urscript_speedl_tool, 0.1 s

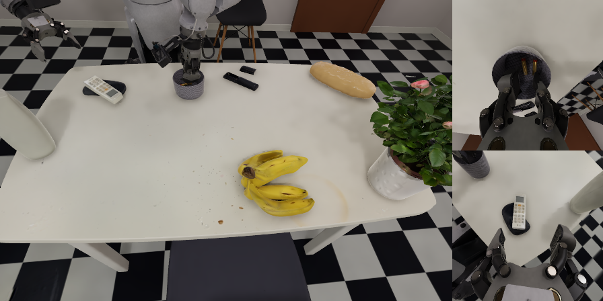R -462 406 645, 63 62 -47, -56 -6 -83, 99. L -101 489 675, -16 99 -7, -47 -1 88, 22. Camera 541, 5 80 60, 100 -6 0

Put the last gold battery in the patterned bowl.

speedl(in_tool([0.000, 0.000, 0.000, 0.00, 0.00, 0.00]), a=5) # right
rq_move(44) # right
speedl(in_tool([-0.064, -0.014, -0.176, 0.03, 0.17, -0.10]), a=5) # left
rq_move(156) # left
